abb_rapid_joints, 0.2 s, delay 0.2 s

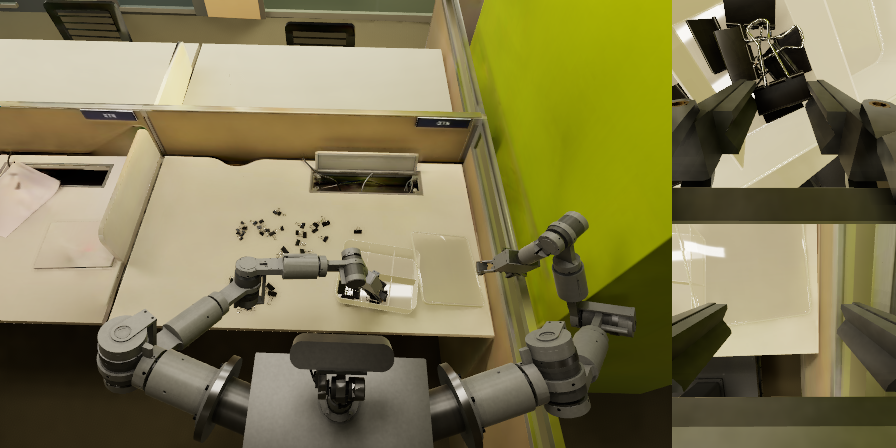R joints 128 -43 -79 -114 65 134 43, 402 -478 272, 24 3 -97, -4 -100 -4, 74. L joints 20 107 -8 -47 -68 61 -47, 403 -124 55, 4 -29 -96, -56 -80 22, 37. Camera -178 8 1437, 54 1 -84, 4 -100 1
T_ROB_R: MoveAbsJ [128.4,-42.9,-78.6,-114.3,65.4,134.4,42.7], vmax, fine, tool0;
T_ROB_R: g_MoveTo 74.2;
T_ROB_L: MoveAbsJ [19.8,107.4,-7.7,-46.6,-68.4,61.1,-47.1], vmax, fine, tool0;
T_ROB_L: g_MoveTo 36.8;

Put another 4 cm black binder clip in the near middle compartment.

T_ROB_L: MoveAbsJ [19.9,107.4,-7.4,-46.5,-68.5,60.8,-47.1], vmax, fine, tool0;
T_ROB_L: g_MoveTo 51.8;
